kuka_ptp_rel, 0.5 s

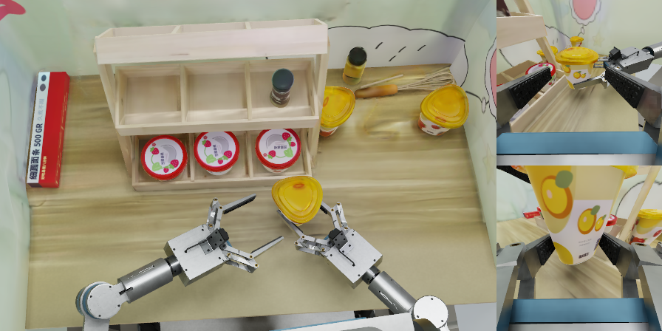R joints 69 -79 -108 -100 -90 -14 90, 367 -100 86, 81 54 -24, 56 -83 1, 65. L joints 96 86 101 100 -66 -59 -108, 326 -39 162, 38 -86 -35, -92 -40 -1, 92. Camera 59 40 1277, 32 -5 -95, -14 -99 0

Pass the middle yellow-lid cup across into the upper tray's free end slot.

R: PTP_REL {A1 0.04, A2 0.11, A3 0.15, A4 -0.05, A5 -0.02, A6 -0.27, A7 0.26}
R: GRIP(59.3)
L: PTP_REL {A1 -1.90, A2 2.47, A3 1.72, A4 -4.77, A5 1.16, A6 2.34, A7 1.90}
L: GRIP(93.1)
